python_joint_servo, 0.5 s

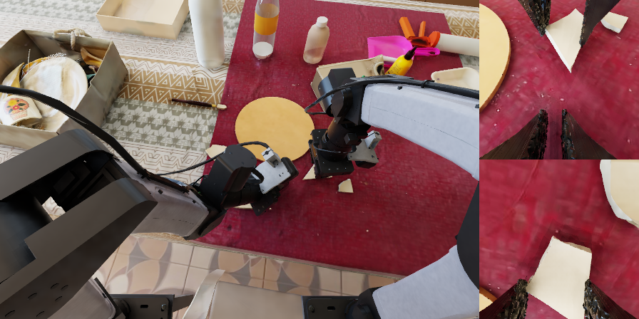R joints 7 102 65 -52 -1 93, 302 -186 24, -1 1 -100, -100 -8 1, 40. L joints -43 108 33 41 18 11, 267 -99 18, 35 -78 -51, -90 -43 3, 13. Camera 54 3 551, 46 -1 -89, 1 -100 1
right.servo_j([0.129, 1.781, 1.127, -0.914, -0.017, 1.616])
right.gripper.move(0.040)
left.servo_j([-0.755, 1.877, 0.584, 0.718, 0.321, 0.183])
left.gripper.move(0.013)

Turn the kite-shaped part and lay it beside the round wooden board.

right.servo_j([0.141, 1.784, 1.133, -0.902, -0.005, 1.625])
right.gripper.move(0.033)
left.servo_j([-0.764, 1.887, 0.599, 0.761, 0.339, 0.193])
left.gripper.move(0.012)
